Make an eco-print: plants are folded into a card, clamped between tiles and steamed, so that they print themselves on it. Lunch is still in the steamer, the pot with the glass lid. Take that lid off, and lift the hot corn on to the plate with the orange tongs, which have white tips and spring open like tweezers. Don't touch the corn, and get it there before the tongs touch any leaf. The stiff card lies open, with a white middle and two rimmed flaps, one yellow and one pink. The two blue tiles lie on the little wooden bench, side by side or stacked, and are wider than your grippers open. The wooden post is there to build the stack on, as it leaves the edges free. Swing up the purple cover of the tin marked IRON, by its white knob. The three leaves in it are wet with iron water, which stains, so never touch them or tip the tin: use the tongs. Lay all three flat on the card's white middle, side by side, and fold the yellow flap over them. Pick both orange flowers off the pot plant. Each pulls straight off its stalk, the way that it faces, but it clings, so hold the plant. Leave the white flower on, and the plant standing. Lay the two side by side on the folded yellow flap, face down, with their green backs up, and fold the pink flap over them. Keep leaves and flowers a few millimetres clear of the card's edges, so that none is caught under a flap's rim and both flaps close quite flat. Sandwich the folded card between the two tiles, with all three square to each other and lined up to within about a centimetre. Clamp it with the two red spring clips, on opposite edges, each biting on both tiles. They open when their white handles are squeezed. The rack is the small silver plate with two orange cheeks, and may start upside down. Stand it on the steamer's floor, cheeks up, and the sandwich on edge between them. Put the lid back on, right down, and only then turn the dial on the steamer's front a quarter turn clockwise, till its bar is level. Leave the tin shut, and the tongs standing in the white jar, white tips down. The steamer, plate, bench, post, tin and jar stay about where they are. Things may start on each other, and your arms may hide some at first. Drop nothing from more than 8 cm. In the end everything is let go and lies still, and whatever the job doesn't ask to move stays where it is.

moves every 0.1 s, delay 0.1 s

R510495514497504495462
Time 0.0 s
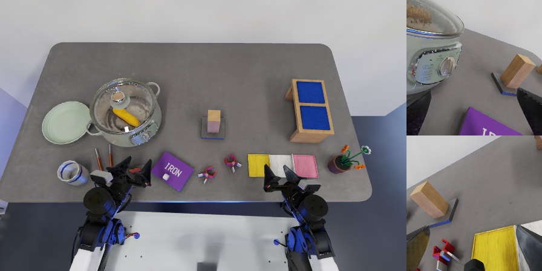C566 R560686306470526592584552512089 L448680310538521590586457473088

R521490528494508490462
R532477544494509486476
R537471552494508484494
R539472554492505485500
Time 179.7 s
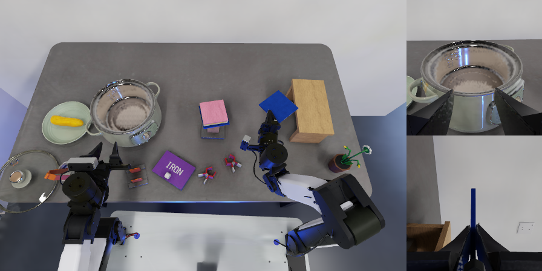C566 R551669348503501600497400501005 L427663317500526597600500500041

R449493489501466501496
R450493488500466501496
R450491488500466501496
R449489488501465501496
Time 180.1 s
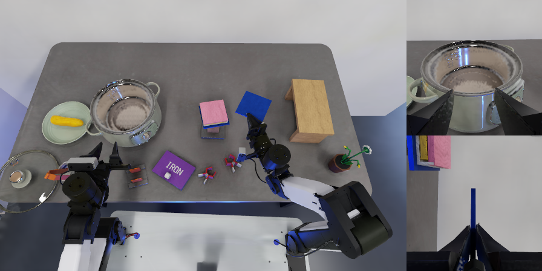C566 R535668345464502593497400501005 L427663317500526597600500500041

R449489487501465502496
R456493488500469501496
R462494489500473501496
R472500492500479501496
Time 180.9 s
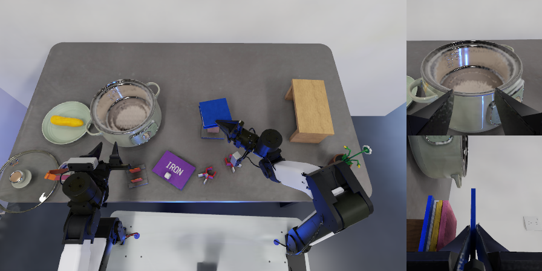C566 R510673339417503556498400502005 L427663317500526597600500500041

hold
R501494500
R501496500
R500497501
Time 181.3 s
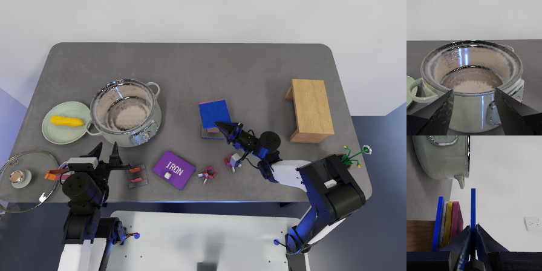C566 R510674339417502556498400501005 L427663317500526597600500500041

R500497501
R500498501
R500498501
R500498501
hold
R501505501
R503513501500501500496
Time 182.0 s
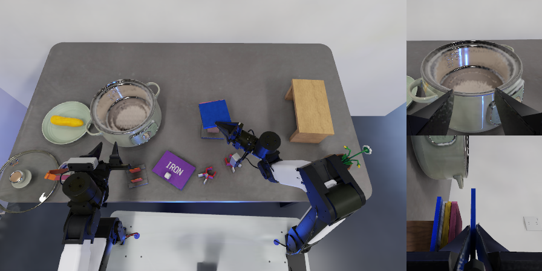C566 R510674339417501556499400500005 L427663317500526597600500500041

R502515500
R501512499
R500506499500500500514
R500504499500500500511
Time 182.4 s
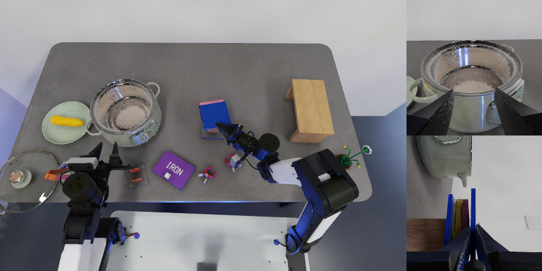C566 R510677340418500557499400500007 L427663317500526597600500500041

R500504499499501499507
R500506499
R501506499
R501506499
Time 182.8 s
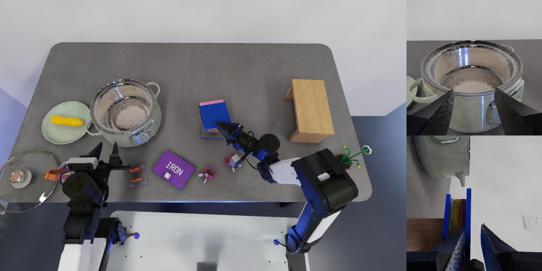C566 R510677340418500557500400499015 L427663317500526597600500500041

R500505499
R500505500
R500504500
R500502500
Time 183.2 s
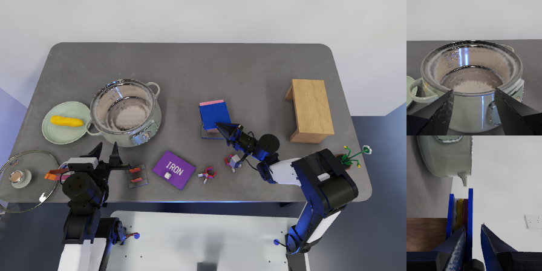C566 R510677340418501557499400500015 L427663317500526597600500500041

hold
R501501494
R503501489
R505498485
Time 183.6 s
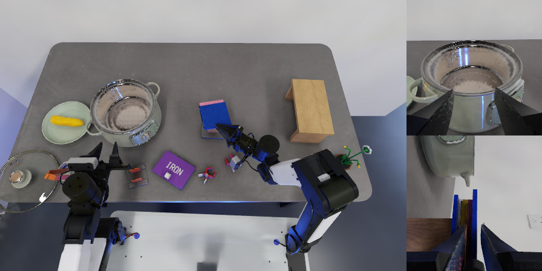C566 R511679338418502557498400502015 L427663317500526597600500500041

R506497483
R504497489502500501485
R502497497501499501485
R500497500
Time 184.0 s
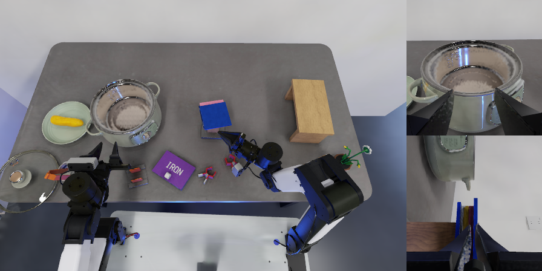C566 R512679333418502557498400501002 L427663317500526597600500500041

R500498500
R499498500
R499498500
R498498504
R498499508
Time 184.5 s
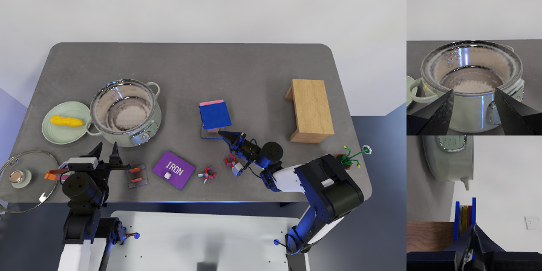C566 R512678333418501557499400501000 L427663317500526597600500500041

R498500510
R498501510
R498501509
R498501509
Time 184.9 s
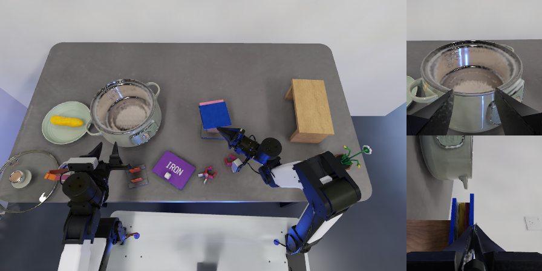C566 R511678337417501556499400500000 L427663317500526597600500500041

R499501510
R499501511
R500501508
R501501504
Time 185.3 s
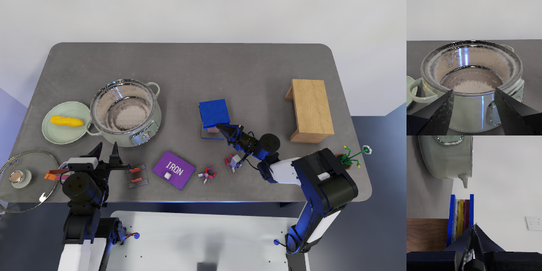C566 R510678340417501556499400500000 L427663317500526597600500500041

R501502502
R501501502
R501501502
hold
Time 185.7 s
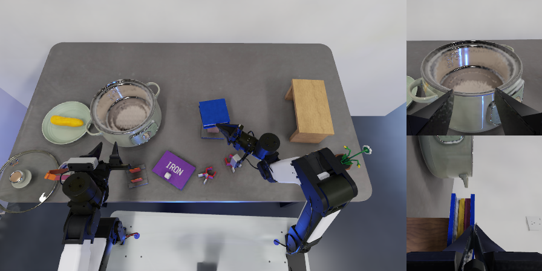C566 R511678340417501556499400501000 L427663317500526597600500500041

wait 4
R505500494 L502504498494502506516
R510500488 L503508496487505511516
R512499482 L503514493480509516509
R512498481 L504518491476512519500
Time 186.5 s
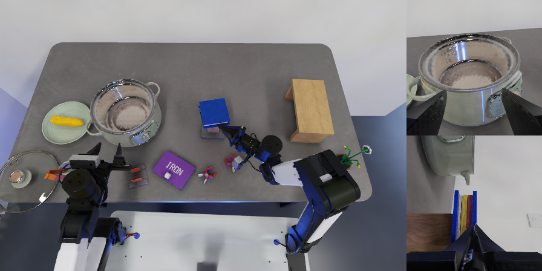C566 R514679337418502558499400502000 L428664316501538592599510494057

R518498475499500501500 L507520489475516519500
R524497469497501502500 L507519488476517519500
R528494474490505507500 L507519488476519517500
R529492481483509511500 L506518488476520516500
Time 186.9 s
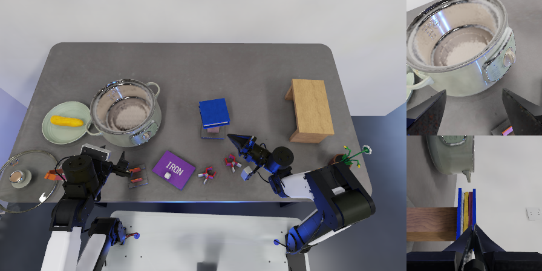C566 R522678329420503560501400506000 L430670313506562579592527473057

R529492487478512514500 L506519488476521514500
R530494489475514515500 L506518488477522513500
R530496491475515517500 L507518487477524510500
R530497491475516517500 L508517486477525508500
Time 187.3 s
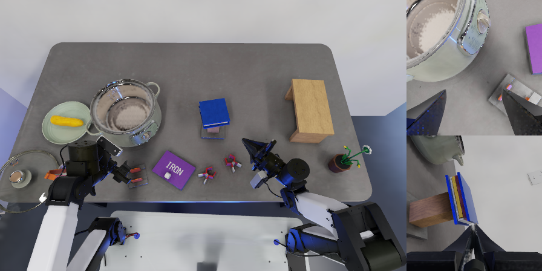C566 R535672323433505574526408529000 L432677309510585552573529438057

R530498491476516518500 L508517486477526506500
R530498491477516519500 L508517486477526505500
R530500491477517520500 L507516487479524502500
R530498490479518521500 L507514487482522500500
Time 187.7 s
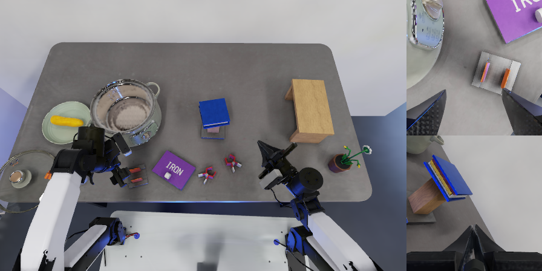C566 R545669321447510584551424541000 L434682306513596526551515416057

R531497491481518521500 L506516489486517499500
R531495491483519522500 L506518491489513499500
R530494491484519522500 L506523494493508499500
R530493491486520522500 L505527496497504498500
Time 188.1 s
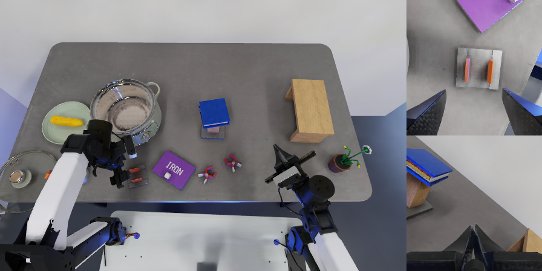C566 R559667317468518593582455536000 L435690303515599506533500406057

R530492491488520523500 L504517498
R530492491490521523500 L503506500
R526491491493519521500 L502501499
R523492492495517518500 L502501497
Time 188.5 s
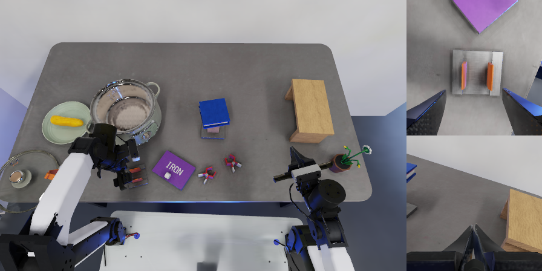C566 R569665314486524596596481518000 L436694303516599506532501405057

R518492494497513514500 L502501497
R514493495498510511500 L502501497
R507493497500505506500 L501501497
R502494498502501502500 L501501498
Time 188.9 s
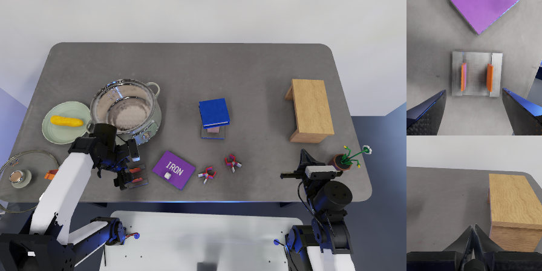C566 R576664311500529596600499501000 L436694303517598506532500405057

R499494499 L501501498
R498494500
R497495500
R497495500
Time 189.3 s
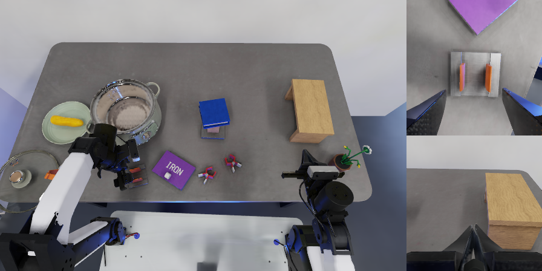C566 R577664311500528596600500500000 L436694303517598505532500405057

R498495500
R498497500
hold
hold
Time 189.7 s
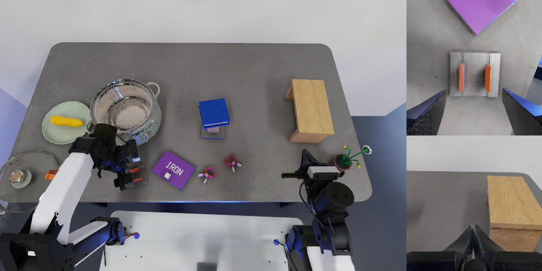C566 R576663311499527596600500501000 L436694303517598505531500405057

L501511500500501500500
L502521499500503500500
L503525501501503500500
L503523504502504500500
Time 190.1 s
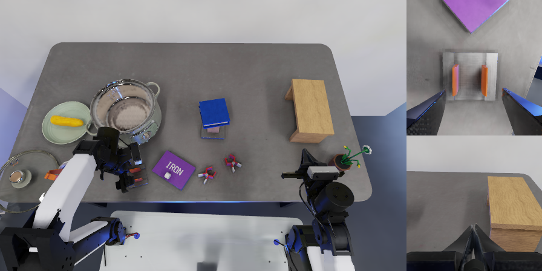C566 R576663311499526596600500501000 L437701301517598503529497404057

L502519505502503500500
L502515505
L501512504
L501511503
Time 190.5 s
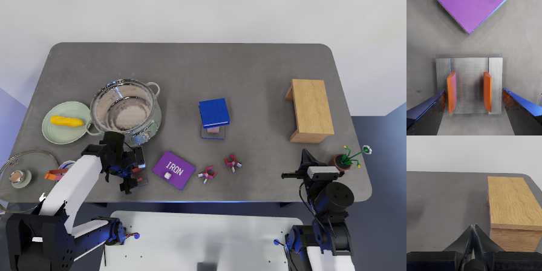C566 R576663311499526596600500501000 L438708302517598503527498404057

L501507503501500500470
L500502503501500500470
L500500502501500500483
L500500501501500501485
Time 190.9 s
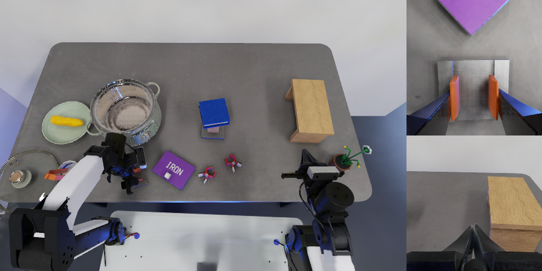C566 R576663311499526596600500501000 L438709302517598504527499404043

L500500501500500501485
L499500501500500500485
hold
hold
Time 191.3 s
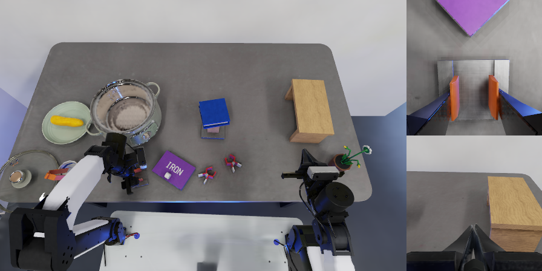C566 R576663311499526596600500501000 L438709302517598503526499404043

hold
hold
L499493500
L499485500
L500471500501499500490
